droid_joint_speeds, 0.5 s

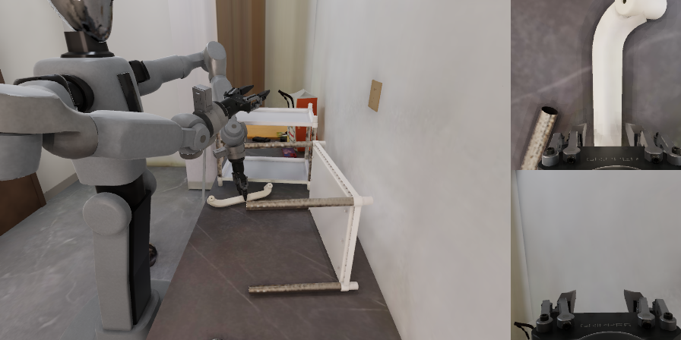R joints -150 -31 99 126 90 29 7, 475 23 516, 56 79 24, 83 -54 -15, 58. L joints 143 45 -63 -110 8 8 41, 395 235 28, 12 0 -99, -47 88 -6, 48. Camera 514 -856 646, -5 91 -41, 100 6 0

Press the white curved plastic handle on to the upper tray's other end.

[0.00, 0.00, 0.00, 0.00, 0.00, 0.00, 0.00, 0.43, 0.05, 0.02, 0.00, 0.03, 0.01, 0.01, -0.03, 0.95]
